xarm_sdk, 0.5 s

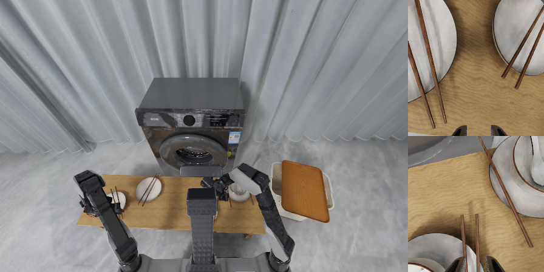R 260 -83 424, 16 -4 -99, -26 -97 0, 14. L 192 493 404, 14 -35 -93, 27 -89 38, 17. Camera -90 -29 1393, 66 2 -75, 0 -100 -3
right.set_servo_cartesian([260.1, -83.4, 423.6, -179.9, -9.8, -15.2])
right.set_gripper_position(134)
left.set_servo_cartesian([191.6, 493.4, 404.1, 157.7, -1.5, 17.4])
left.set_gripper_position(158)

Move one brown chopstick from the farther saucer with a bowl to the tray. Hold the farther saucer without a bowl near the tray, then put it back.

right.set_servo_cartesian([259.0, -83.0, 423.8, -179.9, -9.8, -15.2])
left.set_servo_cartesian([178.6, 576.0, 414.2, 146.8, 0.7, 34.8])
left.set_gripper_position(157)
